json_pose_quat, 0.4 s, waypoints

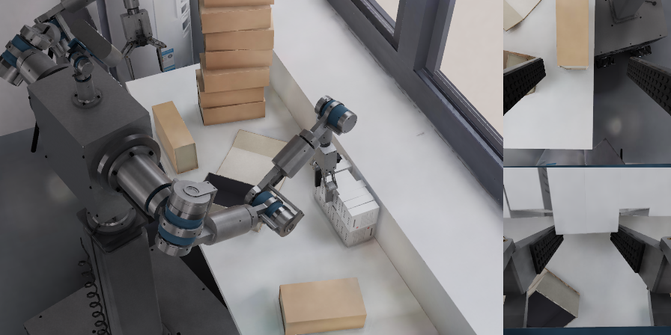R 571 -258 124, 7 -2 -100, -27 -96 0, 59. L 388 397 242, -8 -34 -94, -97 26 -1, 92. Camera -545 -1304 1840, 43 53 -73, 78 -63 0
{"right": {"position": [0.571, -0.258, 0.124], "rotation": [0.004, 0.990, -0.136, 0.034], "gripper": 0.059}, "left": {"position": [0.388, 0.397, 0.242], "rotation": [0.137, 0.600, -0.781, 0.110], "gripper": 0.092}}

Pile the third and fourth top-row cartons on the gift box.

{"right": {"position": [0.578, -0.260, 0.122], "gripper": 0.061}, "left": {"position": [0.386, 0.392, 0.239], "rotation": [0.139, 0.599, -0.781, 0.105], "gripper": 0.093}}
